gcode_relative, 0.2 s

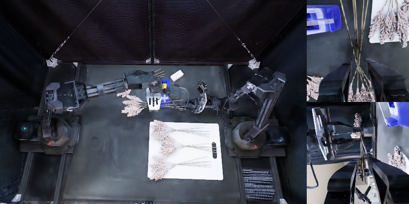R 133 -140 117, -4 100 1, -8 1 -100, 14. L 131 -7 127, -11 -6 -99, -99 -3 11, 19. Camera -168 -18 971, 34 1 -94, 2 -100 0

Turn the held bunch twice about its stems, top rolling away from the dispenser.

T1 G91 G1 X0.3 Y0.1 Z0.2 A0.0 B0.0 C0.0 S0.0
T2 G91 G1 X0.9 Y0.3 Z-0.3 A-0.1 B-0.1 C0.0 S0.0
